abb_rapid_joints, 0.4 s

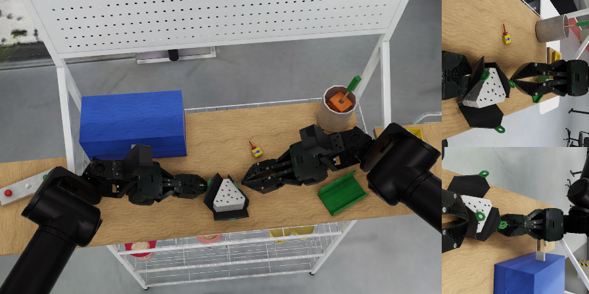R joints -56 -41 74 -73 -42 1 57, 507 -37 158, -3 87 -49, 100 3 0, 0. L joints -45 38 -57 -71 30 4 -62, 514 57 133, 2 -87 -49, -100 -2 -1, 0. Camera 146 60 1100, 43 -5 -90, -11 -99 0
T_ROB_R: MoveAbsJ [-56.0,-40.5,73.9,-73.0,-42.5,1.1,56.8], vmax, fine, tool0;
T_ROB_R: g_MoveTo 0.0;
T_ROB_L: MoveAbsJ [-44.6,37.9,-56.7,-71.2,30.1,3.5,-62.0], vmax, fine, tool0;
T_ROB_L: g_MoveTo 0.0;

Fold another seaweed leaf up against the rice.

T_ROB_L: MoveAbsJ [-44.0,38.7,-56.7,-75.6,30.6,6.3,-60.0], vmax, fine, tool0;
